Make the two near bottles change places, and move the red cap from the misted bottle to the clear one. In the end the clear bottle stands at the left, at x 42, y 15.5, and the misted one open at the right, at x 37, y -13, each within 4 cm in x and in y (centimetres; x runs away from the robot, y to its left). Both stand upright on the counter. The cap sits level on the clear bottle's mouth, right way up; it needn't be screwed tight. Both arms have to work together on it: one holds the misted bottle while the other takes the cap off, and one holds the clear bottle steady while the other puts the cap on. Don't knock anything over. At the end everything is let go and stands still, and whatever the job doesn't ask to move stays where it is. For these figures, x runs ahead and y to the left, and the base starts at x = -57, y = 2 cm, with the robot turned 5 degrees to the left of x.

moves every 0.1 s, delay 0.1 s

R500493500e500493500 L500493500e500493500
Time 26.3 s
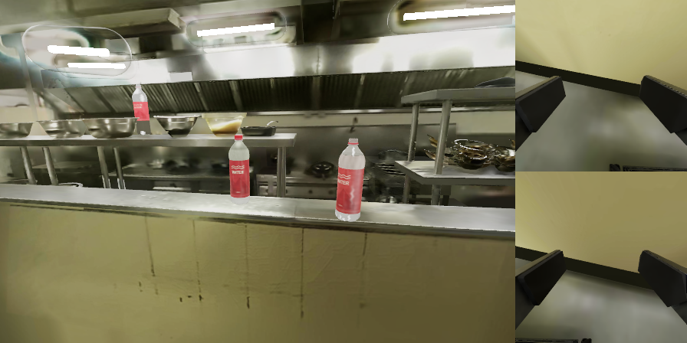C513 R600693382498566575600499503080e607650242 L393695378497567574600501504080e393650239 E500513

R502487500e500486501 L496489498e499486500
R502484500e501483501 L496485498e499482500
R501483500e501482500 L497484499e499482500
R500483500e500482501 L497485499e499482500
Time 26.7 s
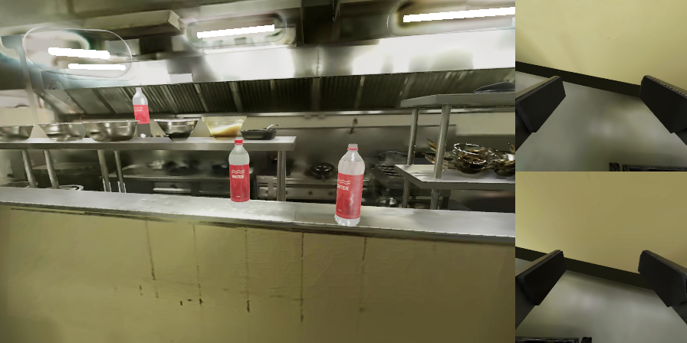C513 R597692380498566575600499503080e605650240 L391695376497568574600501504080e391650236 E500513

R501483500e500483500 L497484499e499483500
R501483500e500483501 L497484499e499483500
R501484500e500483500 L498484499e499482500
R501484500e501482500 L497484499e499482500
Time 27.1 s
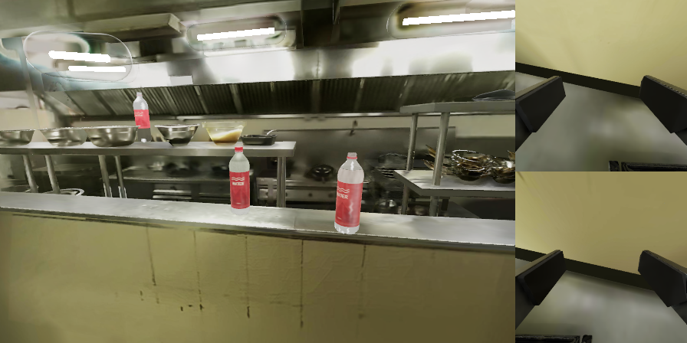C513 R600689385498566575600499503080e607646245 L394691381497568574600501504080e393646241 E500513

R501483500e501482501 L497484499e499482500
R501483500e500483501 L497484499e499483500
R501483500e500483501 L497484499e499483500
R501483500e500483501 L498484499e499482499
